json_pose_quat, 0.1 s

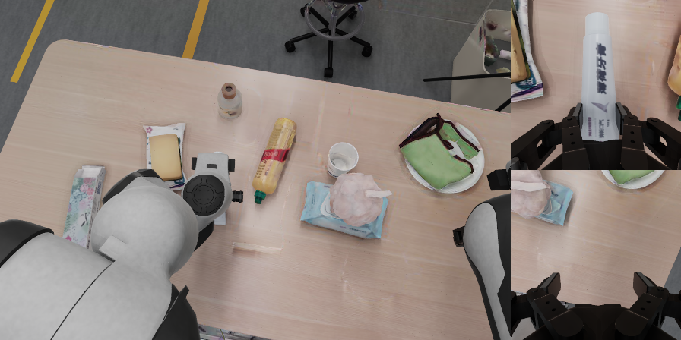R 350 -378 286, 0 0 -100, 25 -97 0, 85. L 410 144 45, 27 9 -96, 14 -99 -5, 37. Camera 148 -2 1010, 34 6 -94, 18 -98 0
{"right": {"position": [0.350, -0.378, 0.286], "rotation": [0.000, -0.992, -0.124, 0.002], "gripper": 0.085}, "left": {"position": [0.410, 0.144, 0.045], "rotation": [0.034, -0.988, -0.067, -0.138], "gripper": 0.037}}

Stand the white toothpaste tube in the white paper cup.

{"left": {"position": [0.410, 0.109, 0.120], "rotation": [-0.022, -0.993, -0.108, -0.050]}}
